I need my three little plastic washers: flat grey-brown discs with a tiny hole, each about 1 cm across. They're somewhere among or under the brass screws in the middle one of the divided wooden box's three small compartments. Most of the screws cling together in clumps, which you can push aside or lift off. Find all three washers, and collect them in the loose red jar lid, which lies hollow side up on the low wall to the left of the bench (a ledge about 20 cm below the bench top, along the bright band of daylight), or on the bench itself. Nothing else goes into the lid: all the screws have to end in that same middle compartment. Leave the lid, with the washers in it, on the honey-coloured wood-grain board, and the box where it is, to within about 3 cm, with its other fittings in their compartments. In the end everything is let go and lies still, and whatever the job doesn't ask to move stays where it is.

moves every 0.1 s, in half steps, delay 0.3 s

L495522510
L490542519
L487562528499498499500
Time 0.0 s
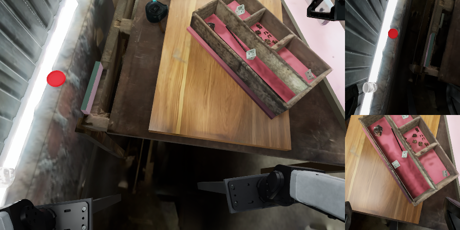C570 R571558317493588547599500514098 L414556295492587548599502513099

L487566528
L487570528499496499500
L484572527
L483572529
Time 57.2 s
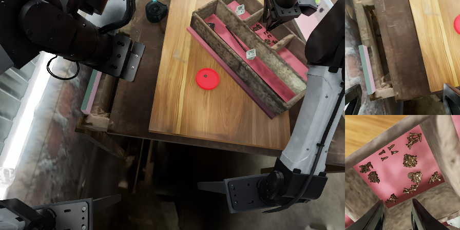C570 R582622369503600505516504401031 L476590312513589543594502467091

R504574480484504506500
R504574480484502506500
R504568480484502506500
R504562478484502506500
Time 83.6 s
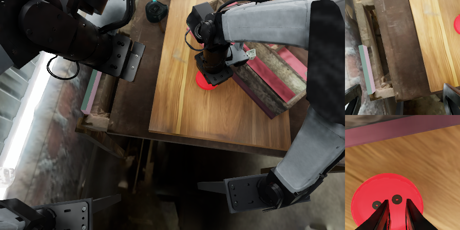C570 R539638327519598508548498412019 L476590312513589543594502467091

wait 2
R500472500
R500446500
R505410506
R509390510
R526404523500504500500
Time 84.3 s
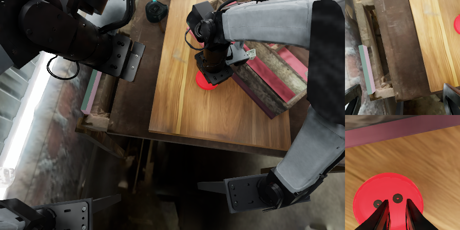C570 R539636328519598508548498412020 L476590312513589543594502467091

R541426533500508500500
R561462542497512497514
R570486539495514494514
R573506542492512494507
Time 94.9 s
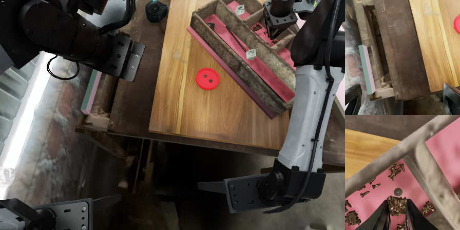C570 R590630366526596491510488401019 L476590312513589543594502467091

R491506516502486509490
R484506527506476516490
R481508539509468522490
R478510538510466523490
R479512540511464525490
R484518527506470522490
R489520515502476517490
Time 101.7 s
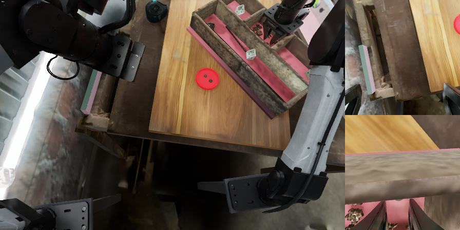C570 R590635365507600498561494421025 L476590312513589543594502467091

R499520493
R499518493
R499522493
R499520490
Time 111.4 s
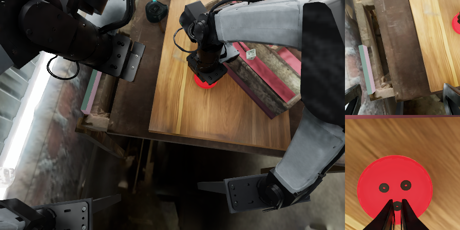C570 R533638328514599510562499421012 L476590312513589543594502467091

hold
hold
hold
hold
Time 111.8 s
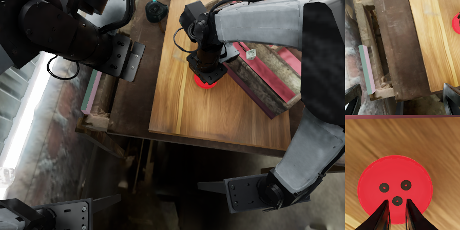C570 R533638328514599510562499421019 L476590312513589543594502467091

R501476499
R501452499
R499412501
R494384508505500503500
R499374496507500505520
R504380486507500505520
R507402481505500503519
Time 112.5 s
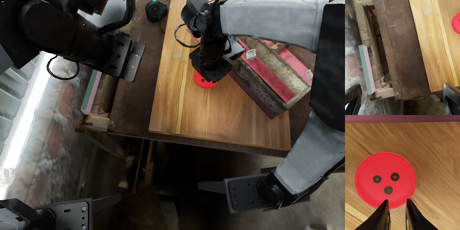C570 R534629325516599506562495422019 L476590312513589543594502467091

R505420485505500503510
R499456493503500503505
R497482500
R494498503
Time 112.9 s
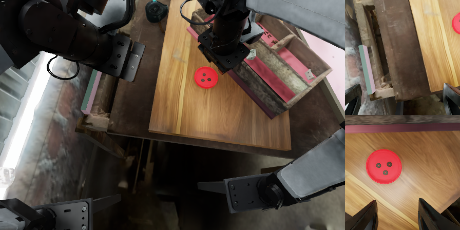C570 R536609322515599508562497421046 L476590312513589543594502467091

R496502501
R496502501
R496502501
R496502501
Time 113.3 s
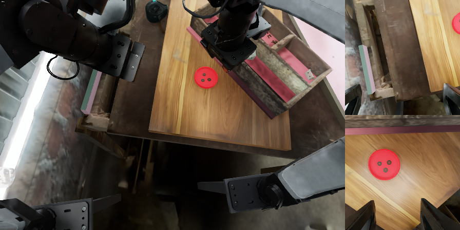C570 R537605321514599509562499421049 L476590312513589543594502467091

R496502501
R496502501
R496502501
R497504500
R497504500
R499506499
R499506499
R499506499
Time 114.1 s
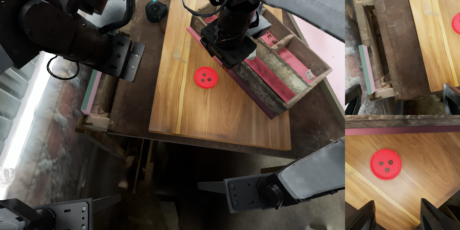C570 R536605322514599510562499421049 L476590312513589543594502467091

R499506499
hold
hold
hold
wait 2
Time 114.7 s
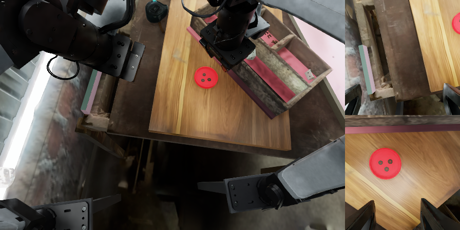C570 R536605322514599509562499421049 L476590312513589543594502467091

hold
hold
hold
hold
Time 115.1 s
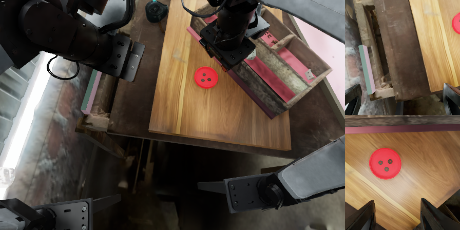C570 R536605322514599509562499421049 L476590312513589543594502467091

done
